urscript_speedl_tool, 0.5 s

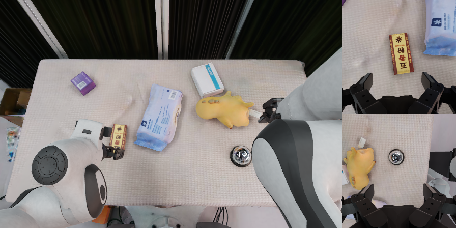R 243 533 143, 2 100 1, 4 1 -100, 85. L -202 735 167, 4 95 32, 98 3 -21, 85. Camera 845, 2 93 36, 100 -2 0

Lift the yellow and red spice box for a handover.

speedl(in_tool([0.000, 0.000, 0.000, 0.00, 0.00, 0.00]), a=5) # right
rq_move(0) # right
speedl(in_tool([-0.001, 0.010, 0.028, 0.03, 0.03, -0.20]), a=5) # left
rq_move(0) # left
